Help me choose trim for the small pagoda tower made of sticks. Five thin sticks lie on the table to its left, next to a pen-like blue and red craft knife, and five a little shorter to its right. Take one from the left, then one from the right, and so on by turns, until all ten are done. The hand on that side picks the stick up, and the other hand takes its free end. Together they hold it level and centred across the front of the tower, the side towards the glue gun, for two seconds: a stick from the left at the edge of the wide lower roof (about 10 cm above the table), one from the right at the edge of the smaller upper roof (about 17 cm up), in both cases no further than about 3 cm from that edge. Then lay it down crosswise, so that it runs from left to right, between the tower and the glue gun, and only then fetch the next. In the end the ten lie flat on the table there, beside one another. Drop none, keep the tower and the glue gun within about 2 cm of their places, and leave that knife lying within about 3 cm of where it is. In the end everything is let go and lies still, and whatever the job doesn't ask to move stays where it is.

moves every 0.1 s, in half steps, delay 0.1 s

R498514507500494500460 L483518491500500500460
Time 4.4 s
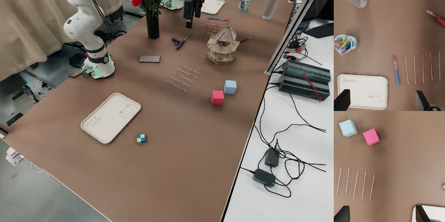C555 R526596420502600496457498410089e419549472 L643590648500600505456504410089e543547703

R496528514501490499460 L467536481500500500460
R493556528502474496460 L437570463499498499460
R489578539502462493460 L409594450496496496460
R482588549503450492460 L384610443496494496460
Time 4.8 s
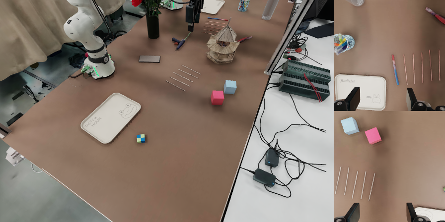C555 R527602422503600497465498406057e418548472 L639599643499600505455504411058e539546703

R473590554505444490469 L370618448495494494469
R469584555505440488479 L367622453495492494478
R468580551505440488489 L369624456493492493487
R468576551504438486500 L373626458493492493500
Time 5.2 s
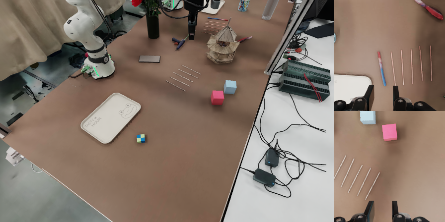C555 R526616428506600501493502400026e413546475 L622617633500600503456503410026e529544706

R471572548504438486500 L376626458492492491500
R472570547504438486500 L379626458492490491500
R474568545504438486500 L382626458492490491500
R476568545504438486500 L386626460493490493500
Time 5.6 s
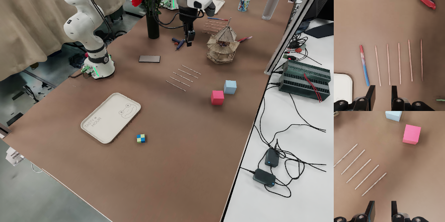C555 R524626433509599506521504402026e409545477 L607635625503600501458502409026e521543707

R478568544504438486500 L390628459493490493500
R479568543504438486500 L395628458493490493500
R479568543504438486500 L399630456493492493500
R481570544504438486500 L405636454495492494500
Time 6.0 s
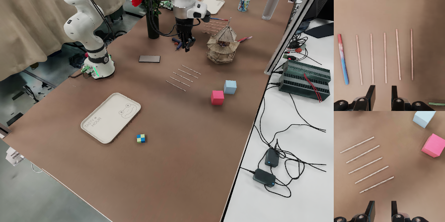C555 R522638439511599512551505414026e408545478 L591655618506600499461502408026e519543706

R481572544504440486500 L410642454495492494500
R482574543504442486500 L419648455496494496500
R484576542504446486500 L424654455496496498500
R487570536503456489500 L438646459
